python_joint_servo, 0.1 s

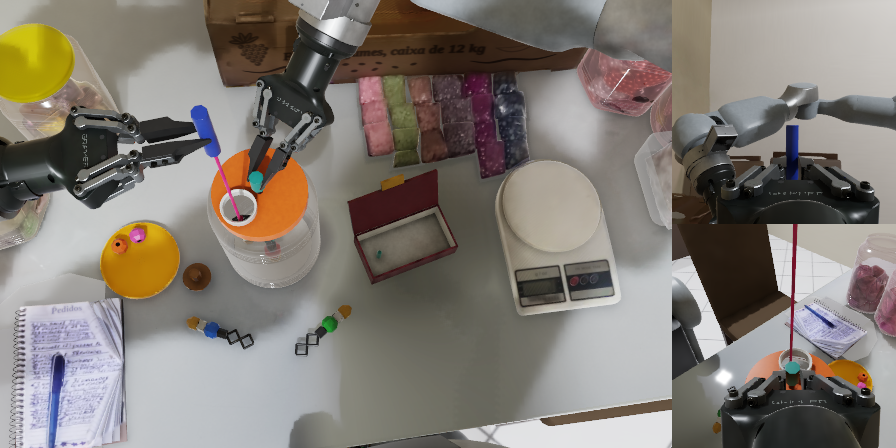R joints 31 76 -82 65 64 11 -80, 418 90 252, -54 55 -64, 71 70 0, 16. L joints 50 -21 -13 -101 -76 5 71, 388 127 437, -1 -99 11, -100 1 1, 13. Camera 100 53 980, 32 -6 -95, -17 -99 0
right.servo_j([0.537, 1.319, -1.438, 1.130, 1.113, 0.200, -1.389])
right.gripper.move(0.016)
left.servo_j([0.870, -0.366, -0.228, -1.764, -1.327, 0.081, 1.238])
left.gripper.move(0.013)

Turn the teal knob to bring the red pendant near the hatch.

right.servo_j([0.538, 1.297, -1.444, 1.162, 1.110, 0.181, -1.351])
right.gripper.move(0.001)
left.gripper.move(0.000)
